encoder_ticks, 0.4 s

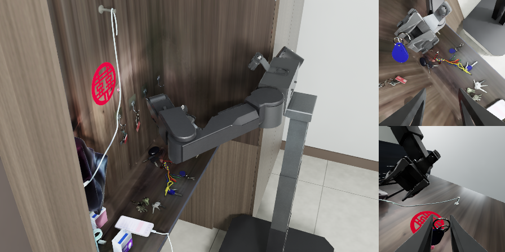R joints -28 1 55 -63 21 -54 -65, 393 80 375, 0 56 83, -18 -82 55, 22. L joints 87 -56 -85 102 5 -68 17, 396 200 390, 1 -57 -82, -66 61 -43, 44. Camera -212 1463 1355, 31 -76 -56, -93 -38 0
1734,2062,2672,1330,2282,1437,1311,22,3041,1406,1085,3211,2107,1278,2247,44

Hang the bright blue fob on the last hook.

1734,2062,2672,1330,2282,1437,1311,0,3039,1404,1083,3212,2110,1278,2235,46
